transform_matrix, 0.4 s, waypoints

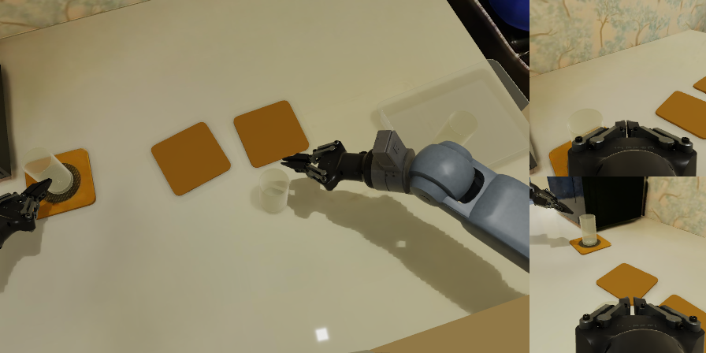R 479 -31 168, 45 74 -50, 86 -52 0, 7. L 529 428 164, 75 -42 -51, -49 -87 -1, 3. Camera 128 82 976, 38 -8 -92, -20 -98 0
right matrix: 0.260 0.856 0.447 0.479 0.428 -0.518 0.741 -0.031 0.866 -0.001 -0.501 0.168; gripper: 0.007
left matrix: 0.440 -0.490 0.753 0.529 -0.261 -0.872 -0.415 0.428 0.859 -0.014 -0.511 0.164; gripper: 0.003

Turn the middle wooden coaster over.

right matrix: 0.234 0.885 0.403 0.531 0.463 -0.466 0.754 -0.015 0.855 0.010 -0.519 0.163; gripper: 0.000
left matrix: 0.430 -0.567 0.703 0.533 -0.312 -0.824 -0.473 0.386 0.847 -0.016 -0.531 0.142; gripper: 0.000
